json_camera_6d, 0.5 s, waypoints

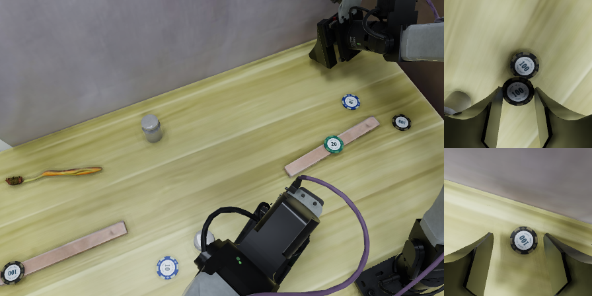R 230 -231 844, -55 -31 77, 75 -58 30, 62. L 69 184 637, 29 3 96, 79 55 -26, 39. Camera 702, 0 -43 -90
{"right": {"position": [0.230, -0.231, 0.844], "rotation": [-0.360, -0.748, -0.557, 0.754, -0.585, 0.298], "gripper": 0.062}, "left": {"position": [0.069, 0.184, 0.637], "rotation": [0.533, -0.835, -0.136, 0.794, 0.549, -0.260], "gripper": 0.039}}

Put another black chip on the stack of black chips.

{"right": {"position": [0.237, -0.229, 0.853], "rotation": [-0.363, -0.746, -0.559, 0.753, -0.588, 0.295], "gripper": 0.062}, "left": {"position": [0.086, 0.176, 0.645], "rotation": [0.533, -0.835, -0.136, 0.794, 0.549, -0.260], "gripper": 0.026}}
